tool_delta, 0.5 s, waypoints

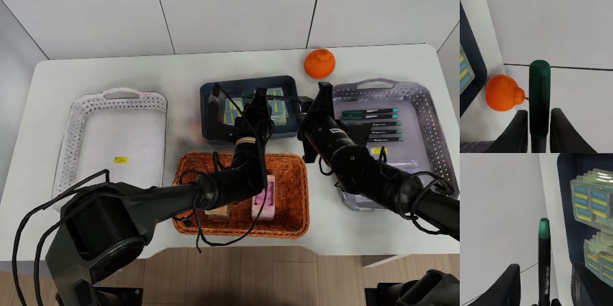R 118 643 375, -20 54 82, -13 81 -57, 32. L 28 656 407, 18 31 94, 13 -95 29, 14. Camera 864, -5 92 40, 100 6 0

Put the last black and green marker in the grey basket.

R483501546500500500501 L500500500500500500486
